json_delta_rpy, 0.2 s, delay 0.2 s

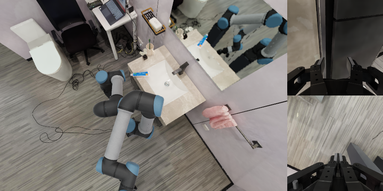R -171 -589 809, 0 -1 -100, -44 90 -1, 2. L 208 29 374, 78 43 -46, -48 -7 -88, 44. Camera 62 -388 1848, 15 25 -96, 86 -51 0

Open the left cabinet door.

{"right": {"position": {"x": 0.8, "y": -0.3, "z": -0.1}, "grip": 0.00}, "left": {"position": {"x": 12.9, "y": 0.0, "z": 0.0}}}
